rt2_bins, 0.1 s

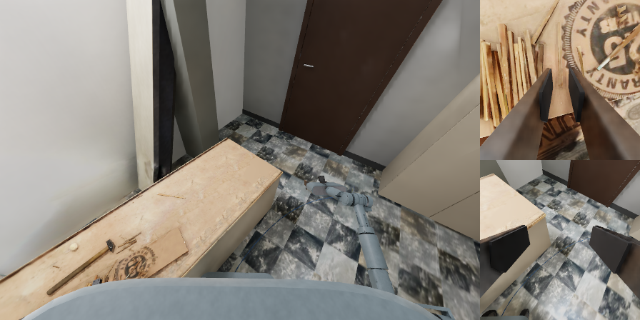R 635 -432 252, 74 -4 -67, -1 -100 5, 88. L 165 597 41, 37 14 -92, 36 -93 0, 21. Base. Camera 72 0 1016, 69 0 -72, 1 -100 1

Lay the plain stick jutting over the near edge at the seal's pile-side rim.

0 128 128 128 128 128 128 1 128 127 137 128 130 127 104 128 128 128
